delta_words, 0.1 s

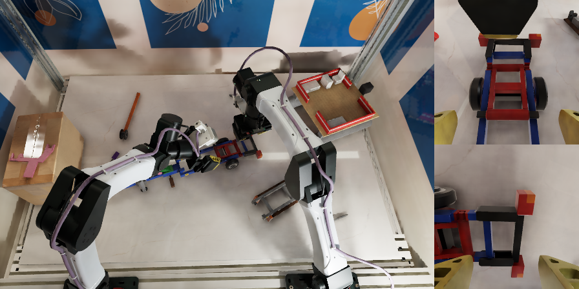R 108 814 479, -1 100 3, 94 0 35, 51. L -12 808 425, 78 54 31, 37 0 -93, 79. Camera 905, 0 88 48, 100 0 0

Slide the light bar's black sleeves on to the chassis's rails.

R right 1 down 1 near 7 tipnear 2 open 1 L right 1 down 1 away 1 tipaway 0 open 1
